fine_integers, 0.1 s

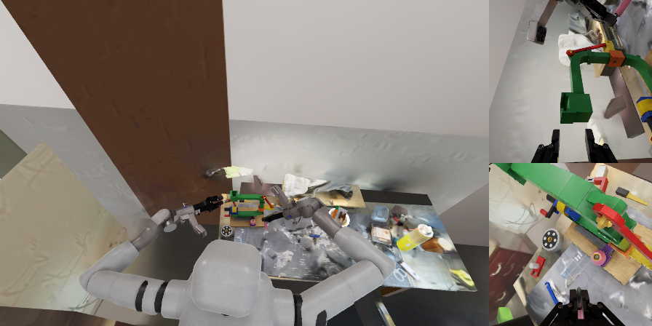R 415 -122 160, 7 68 -73, 63 -60 -49, 5. L 451 104 251, 52 -85 -10, -14 3 -99, 31. Camera -102 -39 1193, 65 4 -76, 8 -100 2
41478,-12202,15983,-23010,-7882,-3950,531,45129,10421,25084,-6742,20209,-18846,3148

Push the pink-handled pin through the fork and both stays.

41198,-11588,15924,-23108,-7598,-3528,0,45121,10441,25085,-6737,20198,-18837,3152
